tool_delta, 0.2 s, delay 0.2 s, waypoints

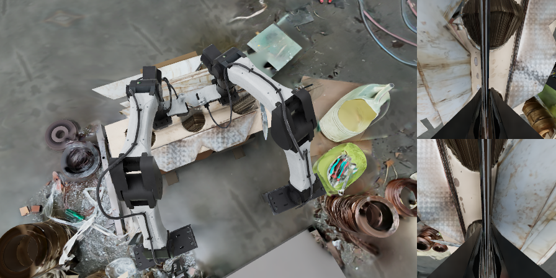R 58 821 373, 1 100 -1, -37 1 93, 16. L -164 818 288, 2 100 -1, 37 -2 -93, 15. Camera 892, 0 96 26, 100 0 0

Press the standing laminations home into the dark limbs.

R500501478500501499501 L496497481501496500501
